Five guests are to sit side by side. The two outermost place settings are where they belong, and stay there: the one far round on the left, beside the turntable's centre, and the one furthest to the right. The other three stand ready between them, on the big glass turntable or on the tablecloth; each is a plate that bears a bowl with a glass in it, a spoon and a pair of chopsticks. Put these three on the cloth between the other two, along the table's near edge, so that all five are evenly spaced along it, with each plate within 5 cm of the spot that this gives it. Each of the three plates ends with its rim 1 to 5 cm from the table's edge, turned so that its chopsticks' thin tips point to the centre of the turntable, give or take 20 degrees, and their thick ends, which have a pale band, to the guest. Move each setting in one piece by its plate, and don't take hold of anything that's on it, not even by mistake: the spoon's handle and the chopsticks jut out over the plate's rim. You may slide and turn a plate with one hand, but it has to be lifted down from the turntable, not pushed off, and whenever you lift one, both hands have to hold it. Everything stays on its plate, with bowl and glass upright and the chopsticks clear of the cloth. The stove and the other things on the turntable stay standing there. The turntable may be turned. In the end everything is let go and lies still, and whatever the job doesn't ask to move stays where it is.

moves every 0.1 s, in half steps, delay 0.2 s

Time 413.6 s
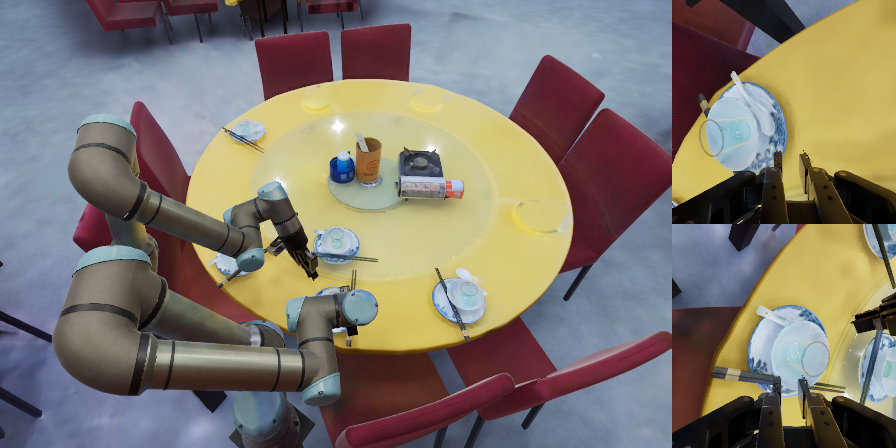C550 R500755387491589545482454587020 L474764423535587466437549560020

R509482525500490500500 L497498508500488500500
R508482529500488500500 L497498510500486500500
R508484529503488500500 L497498510500486500500
R511482529503488500500 L498496509500488500500
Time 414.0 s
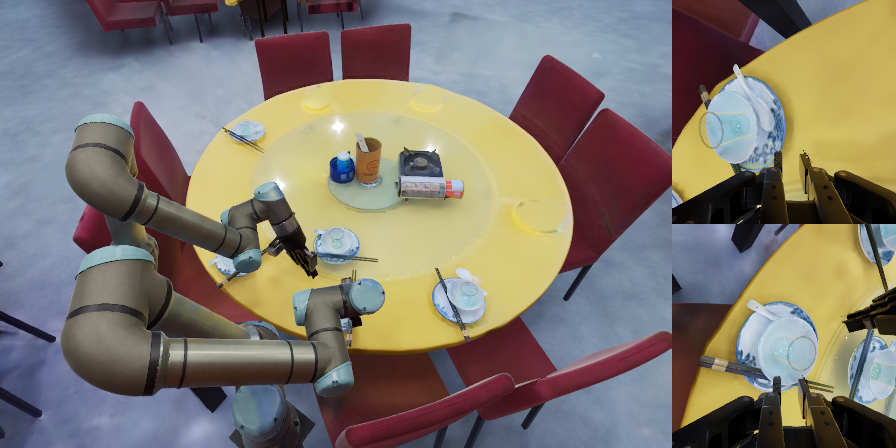C550 R501751392488589544477454586020 L474764424538587468433549555020

R511482529503488500500 L495498509500486500500
R509482530500488500500 L495496509502486501500
R509484530500488500500 L497498508502486501500
R509486530500486500500 L497496508500488500500
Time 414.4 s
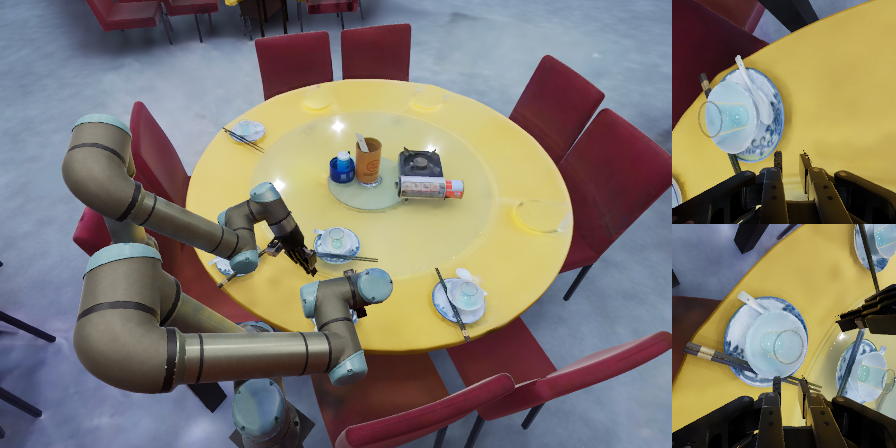C550 R503749397484588544471453583020 L473764426540587472428549550020

R511486529500486500500 L497498510500486500500
R509488530500486500500 L496496512500486500500
R509486530500488500500 L496496512500486500500
R509488530500486500500 L495496509500486500500
